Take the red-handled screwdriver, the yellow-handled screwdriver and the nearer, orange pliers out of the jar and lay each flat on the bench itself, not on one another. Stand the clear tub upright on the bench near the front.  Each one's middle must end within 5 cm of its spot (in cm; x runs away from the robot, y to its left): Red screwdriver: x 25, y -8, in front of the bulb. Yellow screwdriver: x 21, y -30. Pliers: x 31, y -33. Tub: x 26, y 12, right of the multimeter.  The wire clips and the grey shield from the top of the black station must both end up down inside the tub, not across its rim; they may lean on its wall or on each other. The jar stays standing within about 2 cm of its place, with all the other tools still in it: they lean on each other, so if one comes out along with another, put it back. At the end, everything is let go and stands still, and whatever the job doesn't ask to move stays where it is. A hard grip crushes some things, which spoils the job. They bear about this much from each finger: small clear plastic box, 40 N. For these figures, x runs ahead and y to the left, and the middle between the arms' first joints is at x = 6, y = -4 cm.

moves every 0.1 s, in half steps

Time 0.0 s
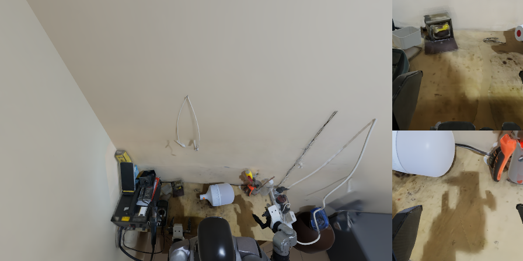C547 R583733324465561572592506539081e586729263 L479752321507525596600501493082e478727234

L499502506
L498502513497498501500
L493508528492494498492
L491510542489492499492
L487516556485490499487
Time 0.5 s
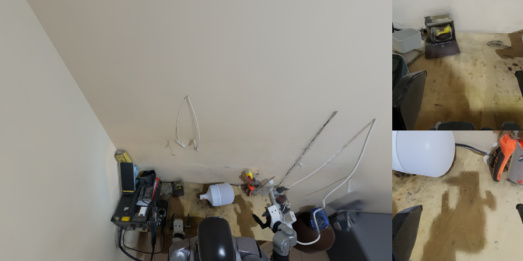C547 R583733324465561572592506539081e586729263 L479753328505528596600501495073e477733240

L484522561482490500490
L483524565479488499486
L483528565479488499490
L481530564477486498486
L480534566476486500490
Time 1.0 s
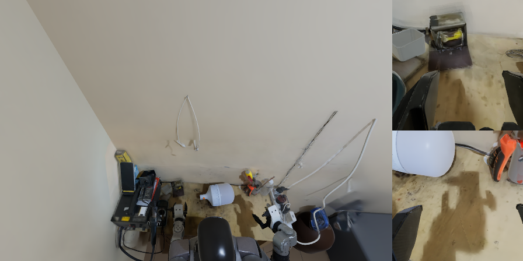C547 R583733324465561572592506539081e586729263 L476756345497538592600500503050e476746260

L475534568474484499484
L470534568472484498488
L455532567471476500484
L442530566472468502489
L419526550473456505491
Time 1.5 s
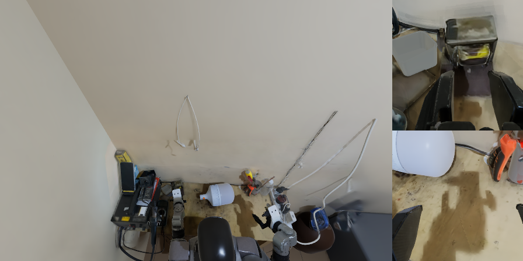C547 R583733324465561572592506539081e586729263 L467760361482553583598502520026e479748285

L400520534476446509495
L394512518478444509494
L396506510480446510500
L422504505485460508500
L449502505490474506500
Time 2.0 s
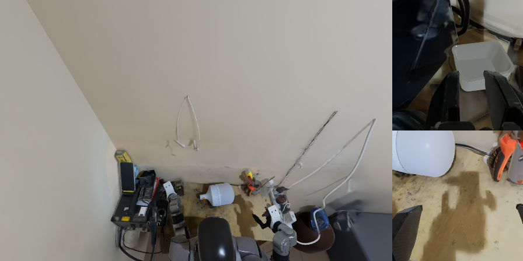C547 R583733324465561572592506539081e586729263 L448764365452563561584513553020e480744299

L473494505498488504500
L487486509
L495482511
L498482513
L500482513
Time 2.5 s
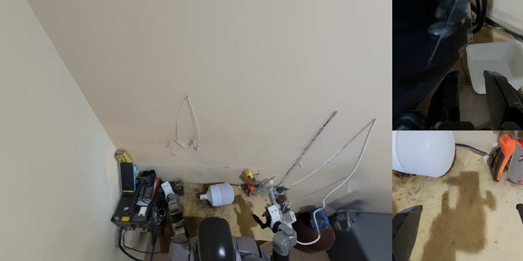C547 R583733324465561572592506539081e586729263 L445764364449564558582514556020e480743300

L500482513
L500488509
L502494505
L501496503
L501496503
L501498503
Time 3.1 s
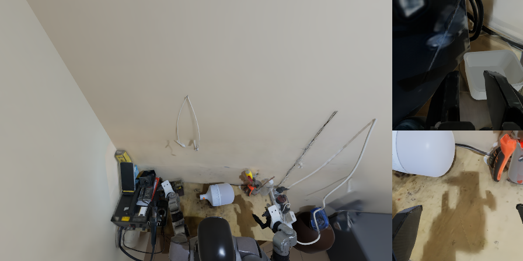C547 R583733324465561572592506539081e586729263 L445763365449563559582514556020e480743301

hold
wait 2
L496506503500494500500
L493512506500488500500
L486520507500480500500
L480528508498474499500
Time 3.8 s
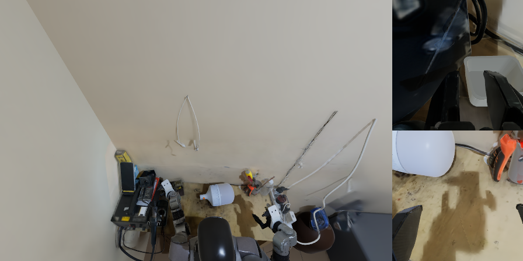C547 R583733324465561572592506539081e586729263 L444764367444562555577514562020e481742303

L483532508498478499500
L487532505498484499500
L490532502500492500500
L494528504
L496516503500498500494
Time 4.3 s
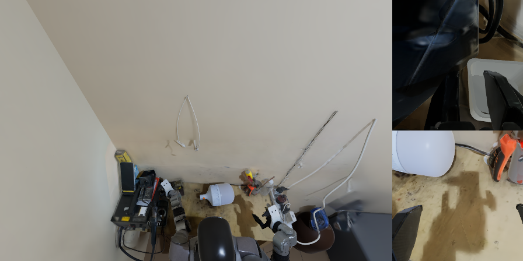C547 R583733324465561572592506539081e586729263 L442770369439561550571514569019e482740305

L498512499498500499494
L499508497498500499491
L499506497498500499492
L498506495496498498494
L498506495498498499495
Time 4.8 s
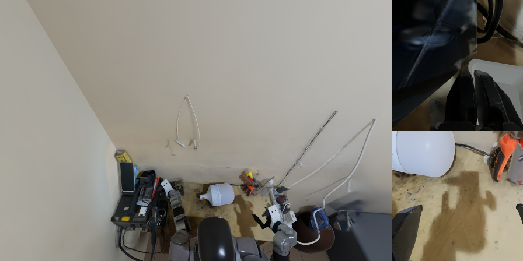C547 R583733324465561572592506539081e586729263 L441771369440562550571514569003e481740305

L500506496
L502504496
L502504496
L502504496498500499504
L502492496
L502482496
L503468493503502504500
L503458493509502509500
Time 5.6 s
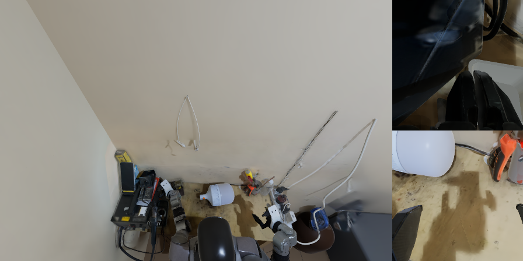C547 R583733324465561572592506539081e586729263 L441769367439562549571515569002e482741304

L507446490517504515500
L510438489521504517500
L509442491519504516500
L508450497516504512500
L505468503510504507500
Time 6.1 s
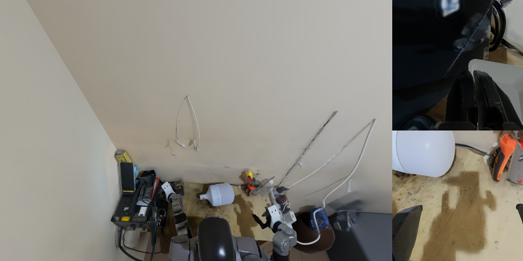C547 R583733324465561572592506539081e586729263 L442760363435552555571516569002e484744299

L506480505507502503500
L504488506
L502490505
L502490505
L501490507
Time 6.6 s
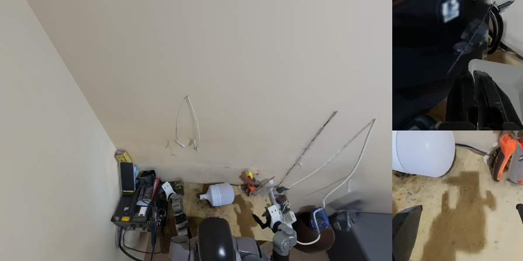C547 R583733324465561572592506539081e586729263 L443759363434550556571515569002e484744298

L502492505
L502494505
L501496503
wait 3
L508498502497506501500
L514498502496512503500
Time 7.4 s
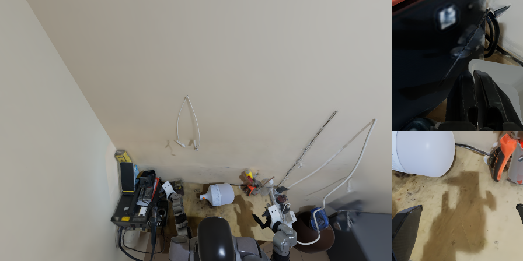C547 R583733324465561572592506539081e586729263 L443758364435549558572515568002e484744298

L537498502491526505500
L552498502486538507500
L572496503482552509500
L581496503480558510500
L587500499478562509500
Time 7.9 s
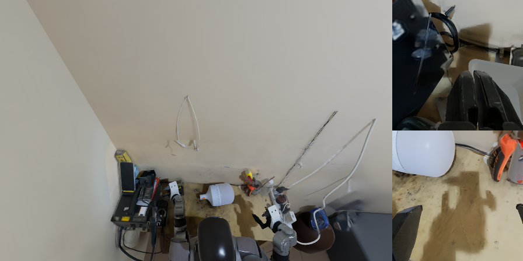C547 R583733324465561572592506539081e586729263 L456756365453551572588527538002e479745295

L586502496476562509500
L576510481476560509500
L567518470475558506500
L556526442485530489500
L549534419496504471500
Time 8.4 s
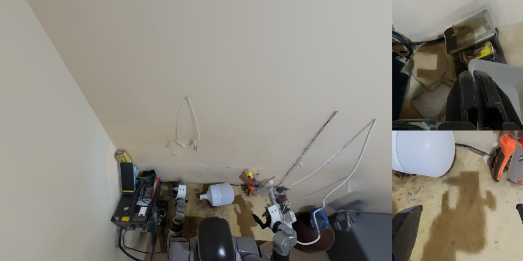C547 R583733324465561572592506539081e586729263 L469757361479560578594534499002e471745292

L527534411503486466500
L503524419506482474500
L494518429508484477500
L498518430508486479500
L499516446507488481500
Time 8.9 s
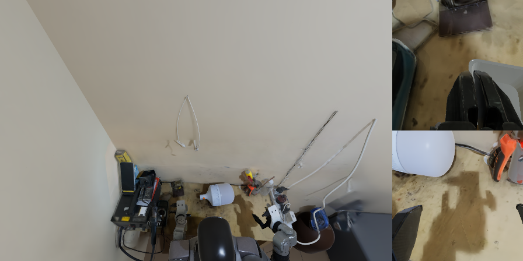C547 R583733324465561572592506539081e586729263 L473765340484562576599513510002e478749269

L501514461506490483500
L499516473503494488500
L500518478501496494500
L500522487
L500528491
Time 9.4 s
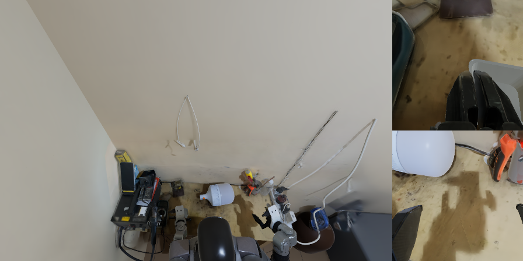C547 R583733324465561572592506539081e586729263 L474768336486561578599506513002e480747260

L497522492
L495516491
L494510488496498498514
L494510488496498498510
L494510488496498500505
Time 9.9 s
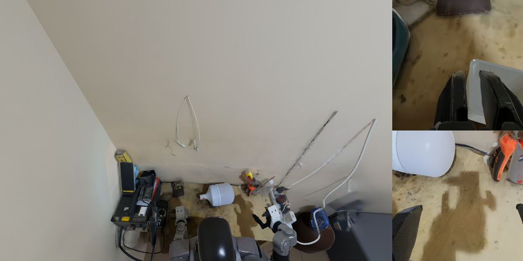C547 R583733324465561572592506539081e586729263 L474769336487561578599506513012e480746259

L494510490
L494508493
L500500500500500500500
L500500500
hold
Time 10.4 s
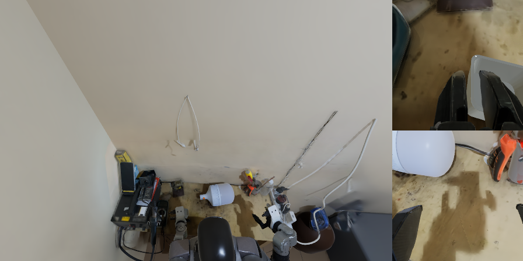C547 R583733324465561572592506539081e586729263 L474770335486561578599506513012e480746258

hold
hold
hold
L501488498504500500500
L501476498511500501500
L502460496519502502500
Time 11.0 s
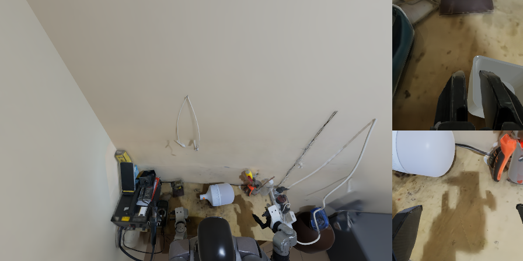C547 R583733324465561572592506539081e586729263 L474768335486559580599506513012e480745256

L504450495525504503500
L512448484526512497500
L519450474525520490500
L524448463526528483500
L526444459529530481500
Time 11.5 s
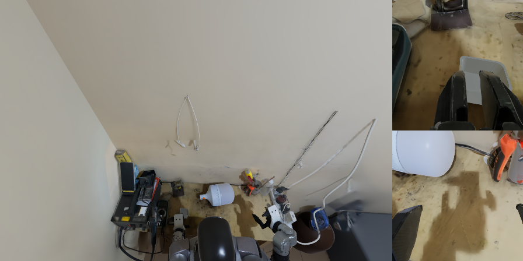C547 R583733324465561572592506539081e586729263 L477760327500546589600499500012e477736243

L510440456529528481506
L495438454528524482506
L464438441521514488500
L438434431515506492500e490394451
L407434429512502494500e479396466
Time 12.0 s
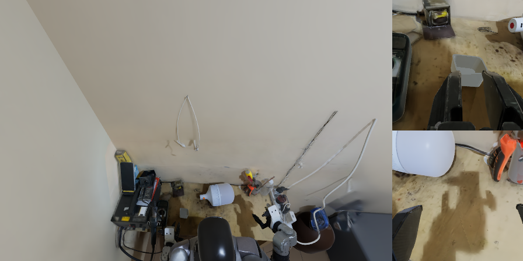C547 R583733324465561572592506539081e586729263 L472749313518534592598488485017e475717230

L389434434511500496500
L368440446505486504500
L358446455496476514500
L351454474490470515500
L348458485490468517500
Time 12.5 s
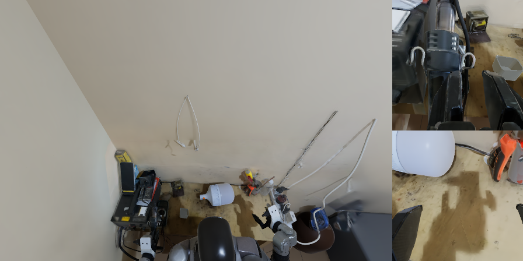C547 R583733324465561572592506539081e586729263 L446738303509536593599491494017e468701229

L349464510485462513500
L350468526480456510500
L367474543477454507508
L377476550478454505508
L389478556481456502508
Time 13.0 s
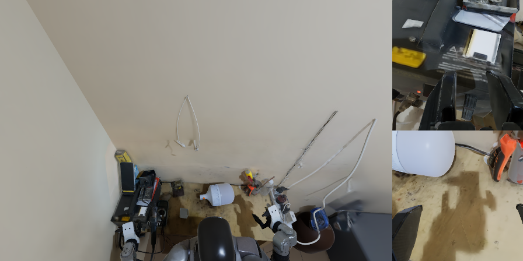C547 R583733324465561572592506539081e586729263 L421735313484551584598496521025e452694239

L396478557483456503500
L403476551486460502505
L411474548488462503500
L428474535495470502500
L446474521499478502500
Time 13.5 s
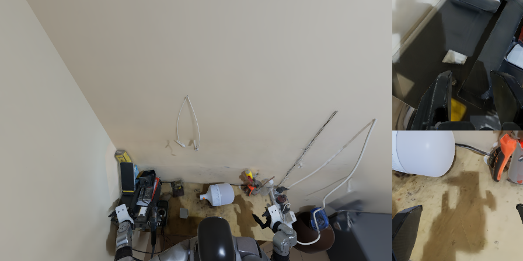C547 R583733324465561572592506539081e586729263 L406735324468563571591500541031e442691255

L463474509503486504500e493512510
L475476506505492504500e496512503
L482480500505494504500
L482488491500494504500
L484484497505494504500
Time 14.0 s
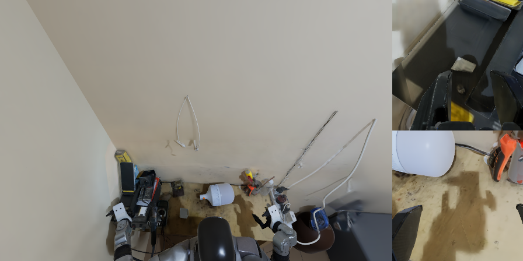C547 R583733324465561572592506539081e586729263 L404734325466563570590499544031e441692256

L485482499505496504500
L487484500505496504500
L492488503
L496494503
L497496501
